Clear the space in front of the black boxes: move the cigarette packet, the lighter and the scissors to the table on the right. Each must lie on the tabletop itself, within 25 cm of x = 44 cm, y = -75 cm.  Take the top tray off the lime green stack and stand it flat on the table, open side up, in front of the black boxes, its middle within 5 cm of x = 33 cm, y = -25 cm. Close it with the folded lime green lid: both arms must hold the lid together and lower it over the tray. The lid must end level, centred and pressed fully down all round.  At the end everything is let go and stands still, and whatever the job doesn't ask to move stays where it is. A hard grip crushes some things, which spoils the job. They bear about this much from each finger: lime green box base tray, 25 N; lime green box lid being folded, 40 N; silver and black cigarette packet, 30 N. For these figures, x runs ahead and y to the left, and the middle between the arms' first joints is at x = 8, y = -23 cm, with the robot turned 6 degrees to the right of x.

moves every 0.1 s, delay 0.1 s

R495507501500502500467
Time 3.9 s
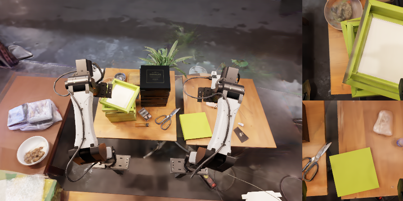C559 R580674360500588547600504494098 L448674362501589545600504491098

R491513501500505500467
R484524502500509500483
R480528502502513500500
R479529504503516499500
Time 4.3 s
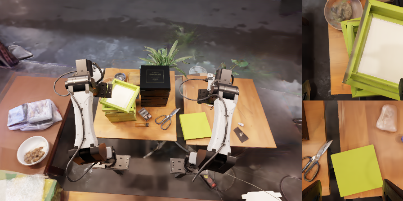C559 R574682359501590544599504490066 L448674362501589545600504491098

R481528507505518499500
R483528509506520499500
R484529509506521499500
R484528509506521499500
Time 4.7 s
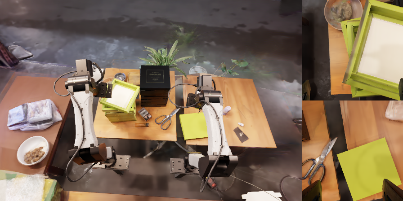C559 R566694360507590543597503478066 L448674362501589545600504491098

R483527509506521499500
R483528509506521499500
R483531509505521498500
R483534508504521498500
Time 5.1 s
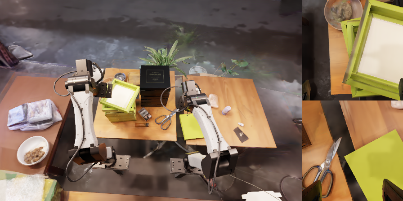C559 R558703361514589543593502464066 L448674362501589545600504491098

R483535508504521498500
R483534507505521498500
R483534507505521498500
R483534506505520498500
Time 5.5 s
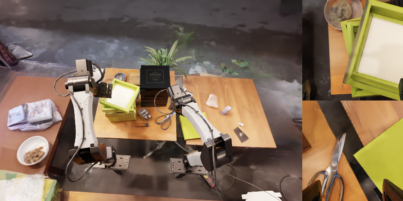C559 R551715362522589540587501450066 L448674362501589545600504491098

R485532505504519498500
R492523503504516498500
R494519503504514498500
R495517501503512497500
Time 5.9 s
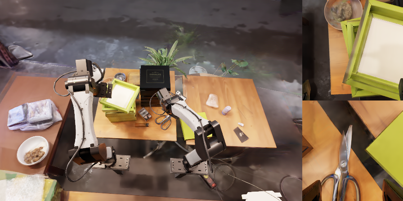C559 R545724364527588538579503438066 L448674362501589545600504491098

R495518500502510497500
R496516499501509496500
R499510500502508497500
R500508499501506496500
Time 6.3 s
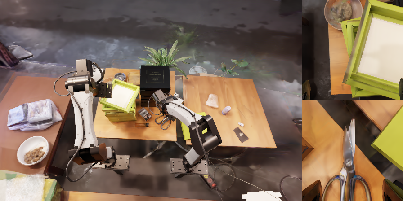C559 R542729364530588536573503432066 L448674362501589545600504491098

R500506500501505496500
R500507500501505496500
R499506501501505496500
R499505501502504496500
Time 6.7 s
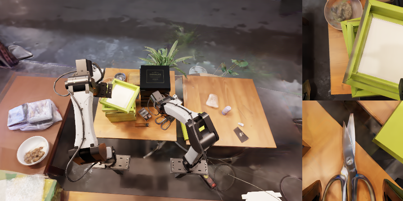C559 R541732364532588535570503429066 L448674362501589545600504491098

R500503501502503496500
R502500501501502496500
R503499501501502496500
R504499500501502496500
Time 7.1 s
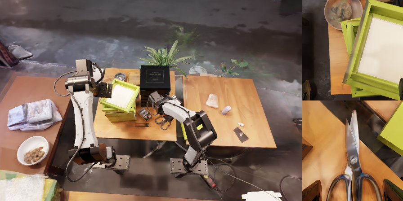C559 R540733365531588536569505428066 L448674362501589545600504491098

R505499500500501496500
R505499499500501495500
R504499499500500496500
R503499498500500497500
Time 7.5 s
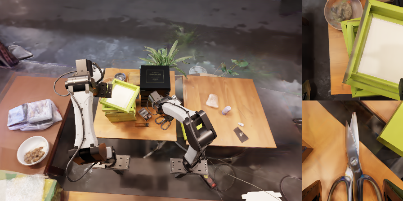C559 R540733365533587536568504427066 L448674362501589545600504491098

R503499498
R502500498
R501500498
hold
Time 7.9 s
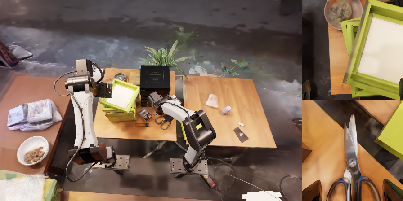C559 R541733365535586536568503427066 L448674362501589545600504491098

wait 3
R502509501
R503517502
R505529504
R507537505
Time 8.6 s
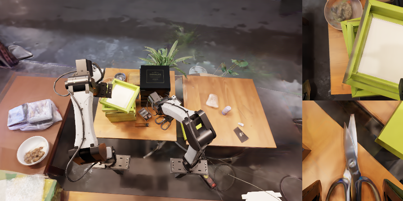C559 R541736365535586536568503427066 L448674362501589545600504491098

R506537506
R505533508
R501526508
R500523507
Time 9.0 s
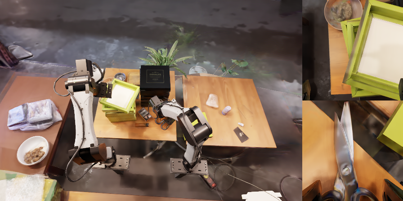C559 R543746365536586535568501427066 L448674362501589545600504491098

R500517505
R501512504
R502508502500499500491
R503508500498499500491
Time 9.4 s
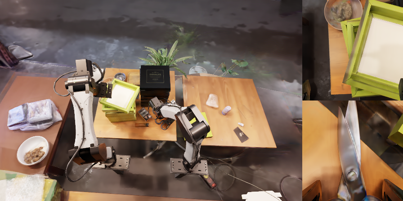C559 R542749366535586537568503427062 L448674362501589545600504491098

R504508499498499500482
R503508499498499500482
R503508499498499500482
R503508497497499500482
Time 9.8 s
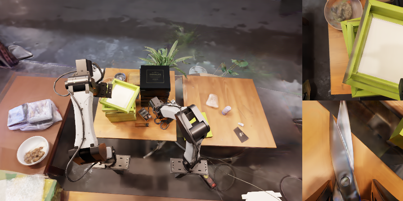C559 R542749367536585538569504427037 L448674362501589545600504491098

R502508496497499500482
R501508495497500501487
R501508495497500501490
R501508494496500501491
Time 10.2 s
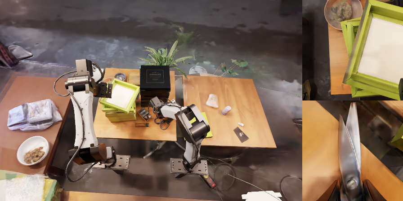C559 R542749367536585538569504428027 L448674362501589545600504491098

R501508494496500501491
R501496495496500501490
R501485496497500501490
R500474497497500501490
R500464498
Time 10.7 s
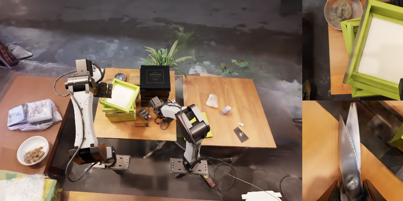C559 R543748367536586536569501427027 L448674362501589545600504491098

R498464501
R497469505503500502490
R498477504503500502490
R498482503
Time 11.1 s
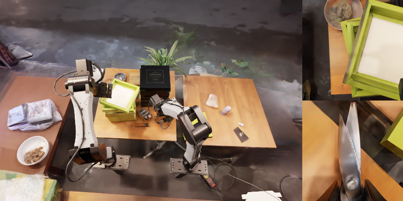C559 R543744366536587533569499427027 L448674362501589545600504491098

R497482505503500501490
R497482506504500502490
R496484507505500502490
R498488505504500501490
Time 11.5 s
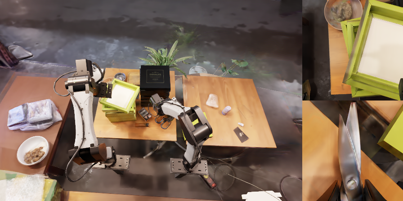C559 R543741366535587534569501427027 L448674362501589545600504491098

R499495502
hold
hold
hold
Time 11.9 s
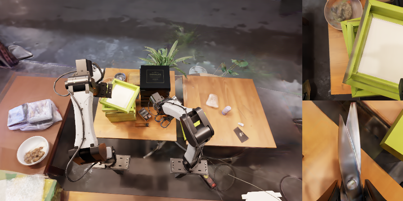C559 R542739367535587535569502427027 L448674362501589545600504491098

hold
R509492500
R517484499
R525475497
R531469496
R534471496
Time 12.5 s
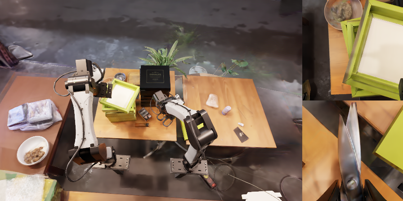C559 R548732368535586537567505426027 L448674362501589545600504491098

R535476497497497499490
R535482503496496499490
R534485509496496500490
R530490518497495501490
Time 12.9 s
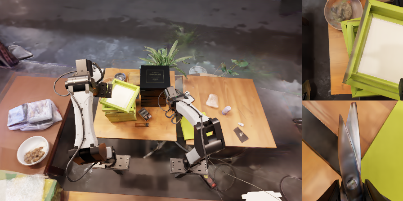C559 R562725368538586535566502425027 L448674362501589545600504491098

R527492525499495502490
R523498530499494502490
R521505536500494502490
R519511540499494502490
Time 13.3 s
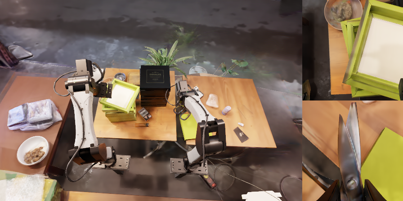C559 R573722374538586534566500425027 L448674362501589545600504491098

R519513541500495503490
R519511543501495503490
R520510544503495503490
R520510544503495503490
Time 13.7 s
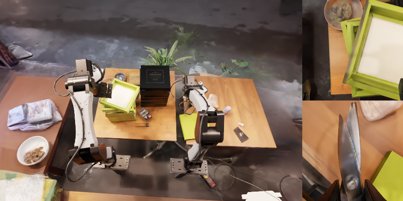C559 R581725384538587532566499425027 L448674362501589545600504491098

R521511544503496503490
R521512544502496503490
R521512544502496503490
R521512543502496502490
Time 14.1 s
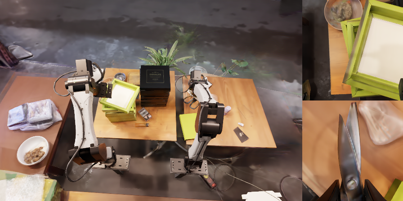C559 R590727396537587532567499425027 L448674362501589545600504491098

R522512542502496502490
R522513542502496502490
R523514542502496503490
R523515540501496503490
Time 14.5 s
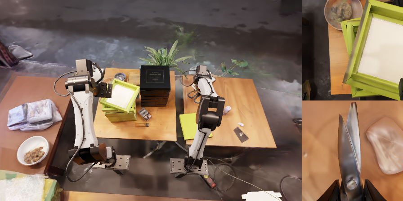C559 R599729407538586534567500426027 L448674362501589545600504491098

R522516538500496503490
R521519536500496503490
R521521534499496503490
R517530528499497503490
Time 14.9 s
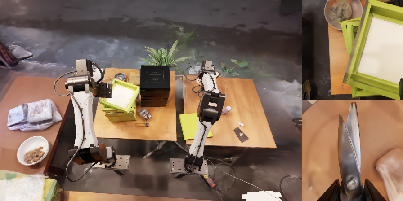C559 R608731419537586535567501426027 L448674362501589545600504491098

R513536522499497503490
R506536514498497504490
R501534512499497503490
R499528511501497503490
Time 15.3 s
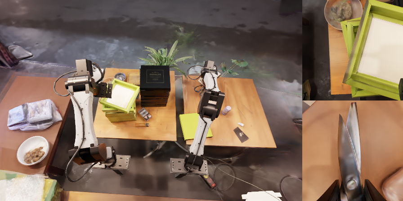C559 R612740423537587532568499426027 L448674362501589545600504491098

R499524510503497503490
R499523510503498502490
R499524508502498502490
R499526506501498503490
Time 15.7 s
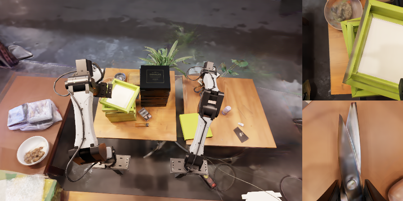C559 R612741424537587534568500427027 L448674362501589545600504491098

R498528505501498503490
R498529504501498503490
R498529504501498503490
R498527505501498503490
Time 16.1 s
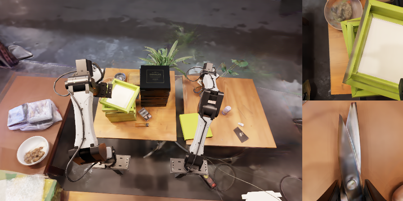C559 R612744424537587534568500427027 L448674362501589545600504491098

R498524505501498503490
R499522505501498503533
R498520504501498503533
R498520503500498503521
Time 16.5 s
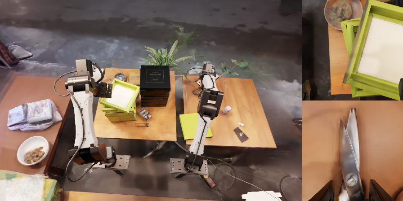C559 R612745424537586535568500427058 L448674362501589545600504491098

R498521503500498503500
R498521502500498503500
R498520501499498503500
R498514500
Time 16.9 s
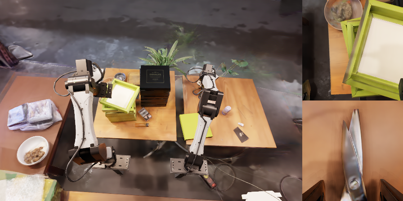C559 R612749425535587535569502427058 L448674362501589545600504491098

R499506501
R499505499
R499505498
R499505498
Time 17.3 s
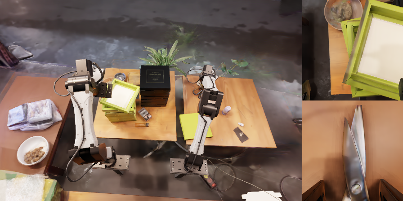C559 R612749426534587536569503428058 L448674362501589545600504491098

R499504498
R499504498
R499504498
R499504498
R499504497
R499504497
R499504497
